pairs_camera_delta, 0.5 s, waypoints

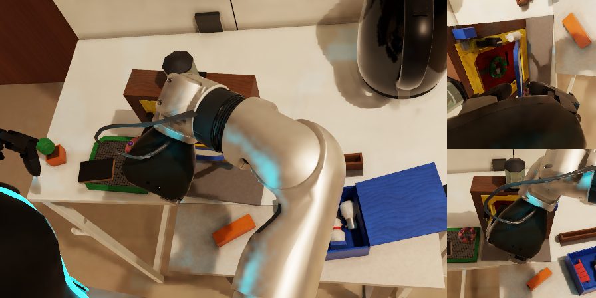R -60 15 644, 18 -8 98, -16 98 11, 26, tips -30 66 127, -26 99 122, -56 44 54. L -299 46 671, 45 61 65, 58 -76 30, 28, tips 7 67 131, 3 101 134, 43 41 59. Camera 708, -20 -47 -86

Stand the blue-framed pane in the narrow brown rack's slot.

R: position x=+5 y=-2 z=+18 rotation rx=+0.3 ry=+0.3 rz=-0.2 grip=+7 thumb thumb_x=+0 thumb_y=+0 thumb_z=+0 index index_x=+0 index_y=-1 index_z=+0 middle middle_x=+0 middle_y=+0 middle_z=+0 | L: rotation rx=+0.1 ry=+0.0 rz=+0.0 grip=+7 index index_x=+0 index_y=+0 index_z=+0
